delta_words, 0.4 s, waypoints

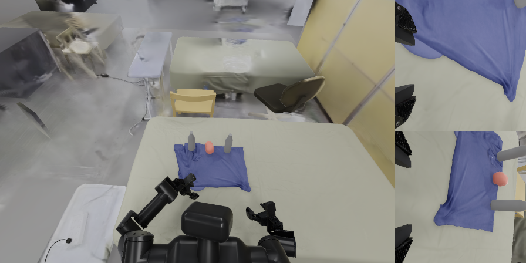R 380 1195 491, -23 57 79, 96 2 26, 82. L 15 1261 617, 57 77 27, 40 2 -91, 61. Camera 1339, 2 73 68, 100 -2 0

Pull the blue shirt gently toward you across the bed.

L right 13 down 21 away 38 tipnear 2 cw 10 tipleft 2 close 1
